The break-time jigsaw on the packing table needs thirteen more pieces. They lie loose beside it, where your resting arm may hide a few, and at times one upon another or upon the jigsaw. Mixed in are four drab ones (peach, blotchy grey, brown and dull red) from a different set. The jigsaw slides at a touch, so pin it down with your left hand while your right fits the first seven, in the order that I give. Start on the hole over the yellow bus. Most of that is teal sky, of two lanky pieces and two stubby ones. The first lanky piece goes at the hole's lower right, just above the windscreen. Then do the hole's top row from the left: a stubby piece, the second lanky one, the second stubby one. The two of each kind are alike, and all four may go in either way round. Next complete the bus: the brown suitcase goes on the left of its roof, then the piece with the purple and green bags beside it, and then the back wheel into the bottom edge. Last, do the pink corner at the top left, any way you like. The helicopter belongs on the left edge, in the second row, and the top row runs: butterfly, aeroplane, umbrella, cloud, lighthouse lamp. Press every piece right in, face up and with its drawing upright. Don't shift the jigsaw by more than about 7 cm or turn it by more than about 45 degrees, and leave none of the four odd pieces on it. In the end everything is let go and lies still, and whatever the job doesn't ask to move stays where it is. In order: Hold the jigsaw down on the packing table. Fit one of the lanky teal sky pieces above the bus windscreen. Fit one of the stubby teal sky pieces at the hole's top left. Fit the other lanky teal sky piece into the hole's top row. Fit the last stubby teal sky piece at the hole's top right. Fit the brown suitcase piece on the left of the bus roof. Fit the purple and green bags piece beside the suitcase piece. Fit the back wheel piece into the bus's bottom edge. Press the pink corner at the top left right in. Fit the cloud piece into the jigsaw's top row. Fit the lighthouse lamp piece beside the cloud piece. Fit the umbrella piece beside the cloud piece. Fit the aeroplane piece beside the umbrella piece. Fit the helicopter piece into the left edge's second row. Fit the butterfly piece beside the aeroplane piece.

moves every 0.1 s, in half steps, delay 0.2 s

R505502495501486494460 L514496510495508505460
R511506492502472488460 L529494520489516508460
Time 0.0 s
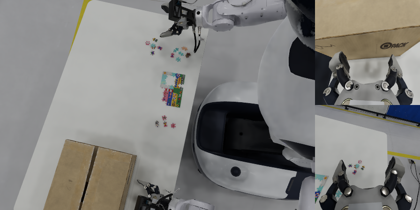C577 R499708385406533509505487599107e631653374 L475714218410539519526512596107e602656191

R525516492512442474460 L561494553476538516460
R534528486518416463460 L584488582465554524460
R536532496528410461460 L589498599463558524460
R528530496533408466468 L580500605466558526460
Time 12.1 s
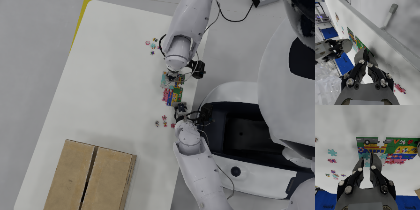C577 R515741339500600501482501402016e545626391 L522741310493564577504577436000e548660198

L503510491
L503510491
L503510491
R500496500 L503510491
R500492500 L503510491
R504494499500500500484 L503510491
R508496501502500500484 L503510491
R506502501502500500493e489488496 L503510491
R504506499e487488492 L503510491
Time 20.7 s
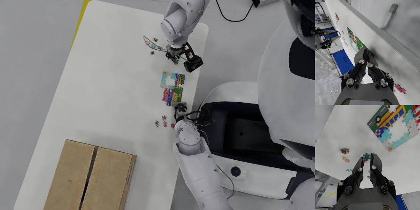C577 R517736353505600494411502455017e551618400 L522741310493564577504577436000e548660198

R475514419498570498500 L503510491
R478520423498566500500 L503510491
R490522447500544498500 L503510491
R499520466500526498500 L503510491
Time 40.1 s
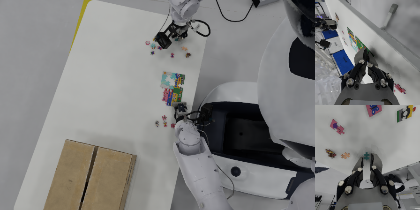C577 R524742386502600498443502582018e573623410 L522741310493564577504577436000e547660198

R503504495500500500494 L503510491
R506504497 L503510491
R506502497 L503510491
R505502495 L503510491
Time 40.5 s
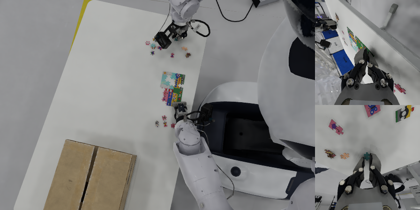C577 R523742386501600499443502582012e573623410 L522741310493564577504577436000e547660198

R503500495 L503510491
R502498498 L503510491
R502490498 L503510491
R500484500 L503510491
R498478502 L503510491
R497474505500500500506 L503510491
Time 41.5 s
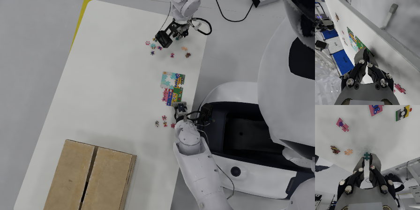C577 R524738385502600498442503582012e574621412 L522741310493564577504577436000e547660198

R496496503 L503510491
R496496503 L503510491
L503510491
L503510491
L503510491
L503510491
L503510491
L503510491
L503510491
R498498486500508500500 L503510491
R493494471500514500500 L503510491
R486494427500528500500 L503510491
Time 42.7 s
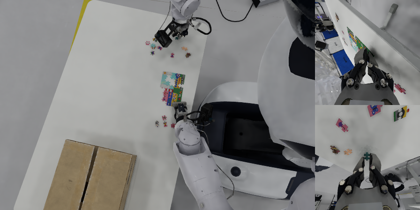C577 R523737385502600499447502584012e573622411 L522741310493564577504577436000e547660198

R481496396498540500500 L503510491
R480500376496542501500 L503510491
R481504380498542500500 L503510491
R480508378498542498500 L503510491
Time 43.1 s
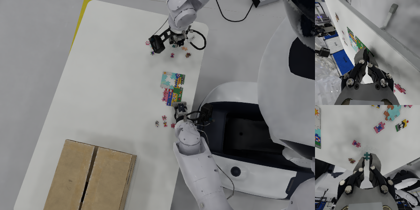C577 R519736369501600500472501596012e568626407 L522741310493564577504577436000e547660198

R480510378496544499500e473568444 L503510491
R481516383496542501500e480572438 L503510491
R488522388498540498500 L503510491
R493522420498528498500 L503510491
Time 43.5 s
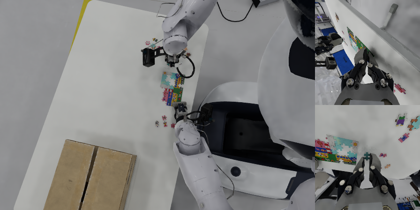C577 R514738344500600499509501600012e562638396 L522741310493564577504577436000e547660198

R496518448498514500500 L503510491
R501516482500508500500 L503510491
R502512489 L503510491
R502508498 L503510491
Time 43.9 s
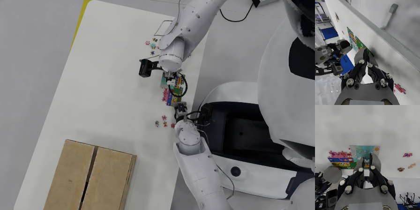C577 R513740335500600498519502598012e560644390 L522741310493564577504577436000e547660198

R501504496 L503510491
R501502496 L503510491
R501502496 L503510491
L503510491
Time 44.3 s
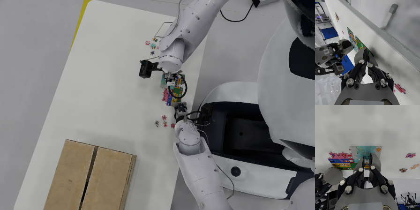C577 R513741335500600498520502598012e560645389 L522741310493564577504577436000e547660198

L503510491
L503510491
L503510491
L503510491
L503510491
L503510491
L503510491
L503510491
R500500500500500500514 L503510491
L503510491
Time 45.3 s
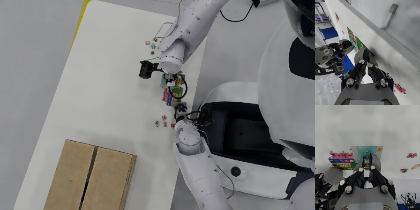C577 R513741335500600498520502598014e560645389 L522741310493564577504577436000e547660198

L503510491
R500500500500500500492 L503510491
R500500500500500500490 L503510491
R500500500500500500493 L503510491
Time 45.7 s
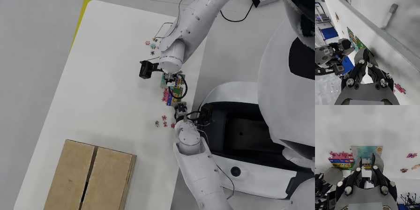C577 R513741335500600498520502598020e560645389 L522741310493564577504577436000e547660198

L503510491
L503510491
L503510491
L503510491
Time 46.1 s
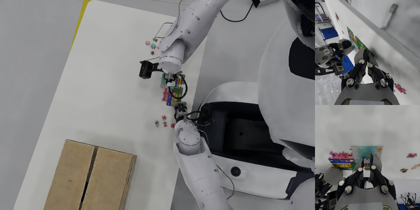C577 R513741335500600498519502598016e560645389 L522741310493564577504577436000e547660198

L503510491
L503510491
R500496500 L503510491
R500492500 L503510491
R494496501500500500484 L503510491
R487500506500500500484 L503510491
R490502504500500500493 L503510491
R496504501 L503510491
R498504500 L503510491
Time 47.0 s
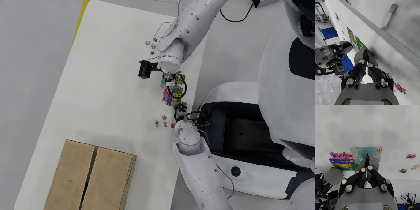C577 R512741335500600498519502598000e560645389 L522741310493564577504577436000e547660198

R500504500 L503510491
R498502500 L503510491
R496502503 L503510491
R496500501 L503510491
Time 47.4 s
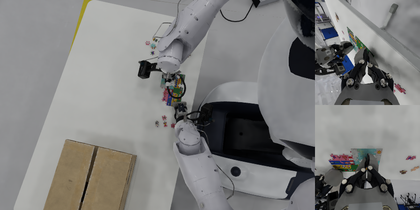C577 R511742335500600498519502598000e559645388 L522741310493564577504577436000e547660198

R496498499 L503510491
R497498496 L503510491
R499500496e507510495 L503510491
R504500499e510510496 L503510491
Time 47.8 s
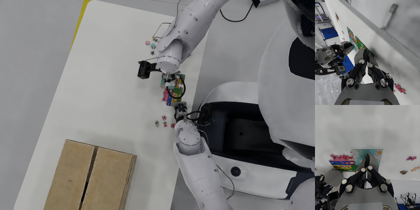C577 R511742335500600498519502598000e560646388 L522741310493564577504577436000e547660198

R510502498 L503510491
R509500503 L503510491
R505500507 L503510491
R501500508 L503510491
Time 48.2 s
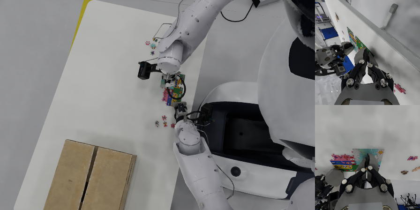C577 R512742335500600498519502598000e561646388 L522741310493564577504577436000e547660198

R499500506 L503510491
R499500504 L503510491
R498500502 L503510491
R503502504 L503510491
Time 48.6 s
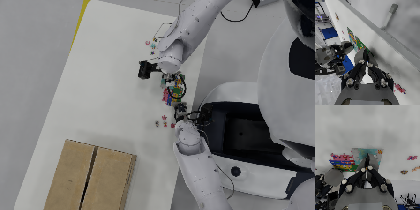C577 R512742335500600498519502598000e561647388 L522741310493564577504577436000e547660198

R507504505 L503510491
R505504503e512508498 L503510491
R505504503e510508496 L503510491
R505504503 L503510491
R505504505 L503510491
R505504505 L503510491
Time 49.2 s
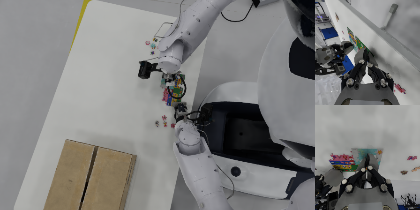C577 R512742335500600498519503598000e562647387 L522741310493564577504577436000e547660198

R505502503 L503510491
R505502503 L503510491
R505504503 L503510491
R505504503 L503510491
R505504505 L503510491
R505504505 L503510491
R505504503 L503510491
R505502503 L503510491
R500500500 L503510491
R495496495 L503510491
R493490495 L503510491
R493484495 L503510491
R490476516500504500524 L503510491
R486470537500506500524 L503510491
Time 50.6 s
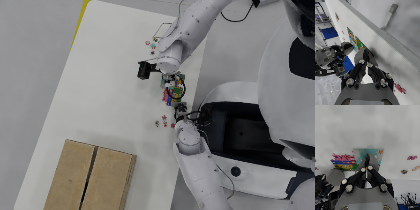C577 R511741334500600498520502598000e561646388 L522741310493564577504577436000e547660198

R467472586502514500518 L503510491
R454476619502520500505e522478537 L503510491
R449488640502524502500e523484531 L503510491
R457500636502524500500 L503510491
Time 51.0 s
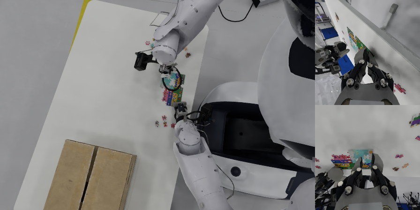C577 R504735351500600497529503596023e563643393 L522741310493564577504577436000e547660198

R466508619502520498500 L503510491
R467508598502516500500 L503510491
R476506565502512500500 L503510491
R484504541500508500500 L503510491
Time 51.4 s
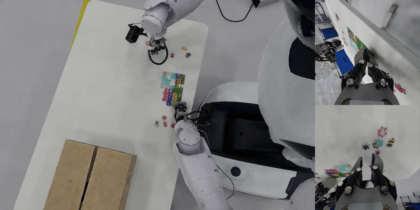C577 R497737371500600498540502592023e564641396 L522741310493564577504577436000e547660198

R490500516 L503510491
R495498505 L503510491
R496498501 L503510491
L503510491
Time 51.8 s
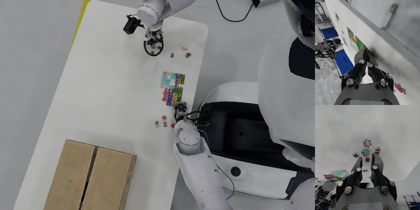C577 R496738376501600498543502590023e563640396 L522741310493564577504577436000e547660198

L503510491
R498498500 L503510491
R498498500 L503510491
L503510491
L503510491
L503510491
L503510491
L503510491
L503510491
R500506500 L503510491
R500512498502502500500 L503510491
R502516498 L503510491
R504516497 L503510491
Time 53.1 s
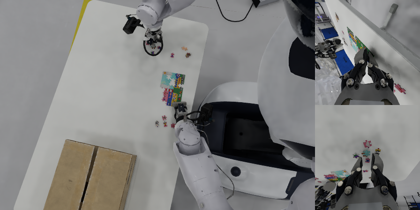C577 R495738376500600498543502590023e563641395 L522741310493564577504577436000e547660198

R506516499 L503510491
R504516499 L503510491
R504512499 L503510491
R506510499 L503510491
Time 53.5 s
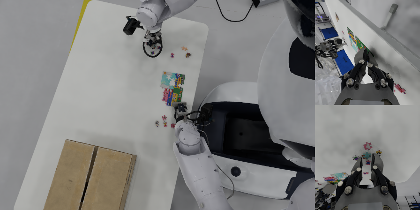C577 R495741376500600498544502590023e563642394 L522741310493564577504577436000e547660198

R506508499 L503510491
R504506499 L503510491
R504504499 L503510491
R504504497 L503510491
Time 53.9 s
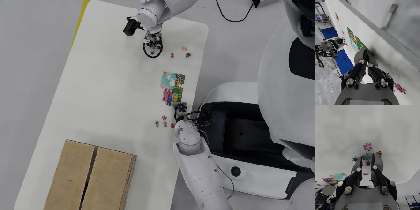C577 R495741376500600498544501590023e563642394 L522741310493564577504577436000e547660198

R504504497 L503510491
L503510491
L503510491
L503510491
L503510491
L503510491
L503510491
L503510491
L503510491
R500500500500502500489 L503510491
R500500500500502500489 L503510491
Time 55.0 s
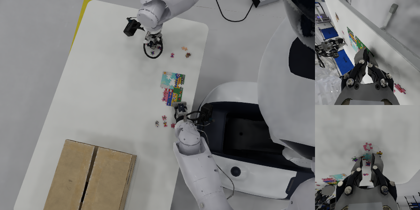C577 R495742376500600499544501590022e563642394 L522741310493564577504577436000e547660198

R500500502498500500492 L503510491
R500500502498500500495 L503510491
R500500502500502500495 L503510491
R500500502500500500495 L503510491
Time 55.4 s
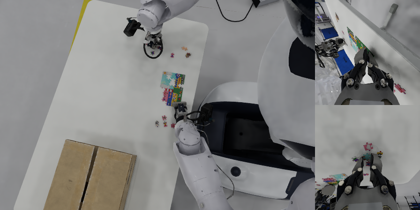C577 R495742376500600498544502590018e563642394 L522741310493564577504577436000e547660198

R498498502500500500506 L503510491
L503510491
R498490500 L503510491
R498482500 L503510491
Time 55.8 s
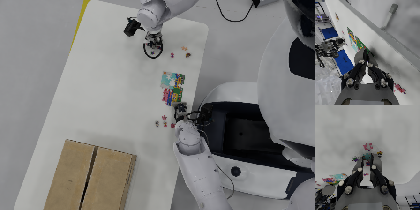C577 R496742376500600498544502590017e563642394 L522741310493564577504577436000e547660198

R496476501 L503510491
R494474501 L503510491
R494482501 L503510491
R494490501 L503510491
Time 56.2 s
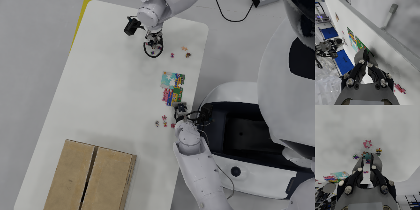C577 R496739376501600498544501590017e563641395 L522741310493564577504577436000e547660198

R496494501 L503510491
R496494501 L503510491
R496496501 L503510491
L503510491
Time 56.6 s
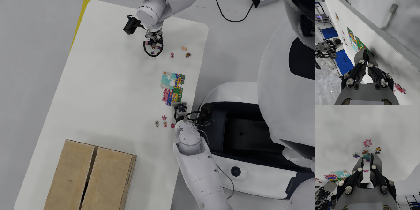C577 R496738376501600498544501590017e563640396 L522741310493564577504577436000e547660198

L503510491
L503510491
L503510491
L503510491
L503510491
L503510491
L503510491
R505498491500486500500 L503510491
R507494483500474500500 L503510491
R518494463500442500500 L503510491
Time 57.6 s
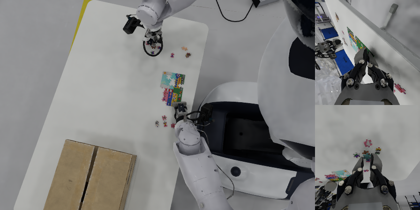C577 R496737375500600498541502591017e563640396 L522741310493564577504577436000e547660198

R528494445500416500500 L503510491
R532496436502410500500 L503510491
R530498436502410500500 L503510491
R532502436500408500500 L503510491
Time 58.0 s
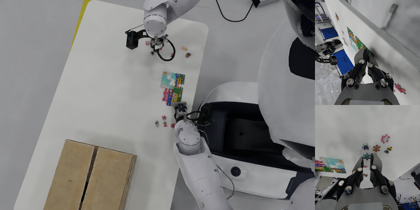C577 R500736365501600498488502599017e562638397 L522741310493564577504577436000e547660198

R532504434500408500500e491504491 L503510491
R532508432500410500500e490510485 L503510491
R533512428500410498500 L503510491
R534516432500414498500 L503510491
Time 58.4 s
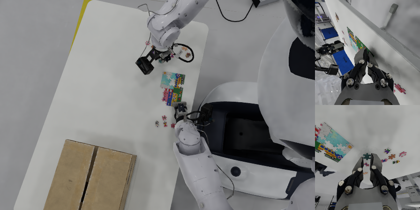C577 R507737352502600500422501563017e559637396 L522741310493564577504577436000e547660198

R526516437498418500500 L503510491
R519516456498442500500 L503510491
R512512474500466498500 L503510491
R504510487500484500500 L503510491
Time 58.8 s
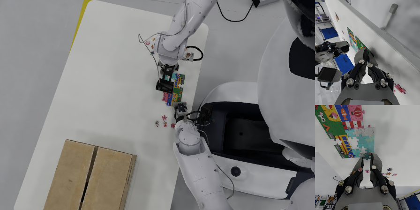C577 R512740342502600501402502518017e556638393 L522741310493564577504577436000e547660198

R501510494 L503510491
R504506497 L503510491
R506504497 L503510491
R506504497 L503510491
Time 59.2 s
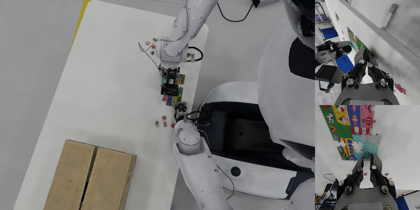C577 R512741341501600501401501514017e555638392 L522741310493564577504577436000e547660198

R506504497 L503510491
R505504495 L503510491
R504502497 L503510491
L503510491
L503510491
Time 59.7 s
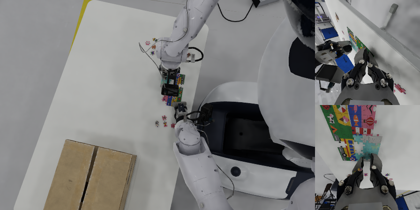C577 R512741340501600501401501513017e555638392 L522741310493564577504577436000e547660198

L503510491
L503510491
L503510491
L503510491
L503510491
R500500500500500500514 L503510491
L503510491
L503510491
R500500500500500500492 L503510491
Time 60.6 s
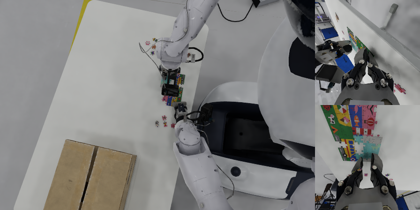C577 R512741340501600501401501513029e555638392 L522741310493564577504577436000e547660198

R500500500500500500490 L503510491
R500500500500500500493 L503510491
L503510491
L503510491
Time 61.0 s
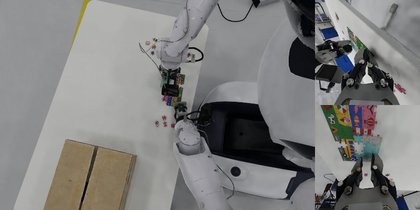C577 R512741340501600501401501513021e555638392 L522741310493564577504577436000e547660198

L503510491
L503510491
L503510491
L503510491
R500496500 L503510491
R500492500 L503510491
R497496496500500500479 L503510491
R495498493500500500479 L503510491
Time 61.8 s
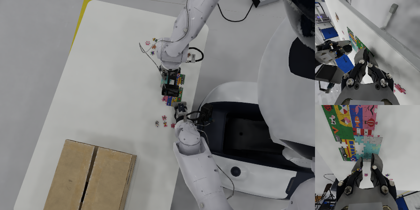C577 R513741340502600500401502513021e555638392 L522741310493564577504577436000e547660198

R495502493500500500489 L503510491
R495504497 L503510491
R496504501 L503510491
R498504498 L503510491
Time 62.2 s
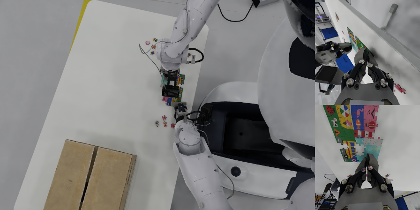C577 R512741339502600500401502513000e555639391 L522741310493564577504577436000e547660198

R501504496 L503510491
R503502493 L503510491
R504502497 L503510491
R504502499 L503510491
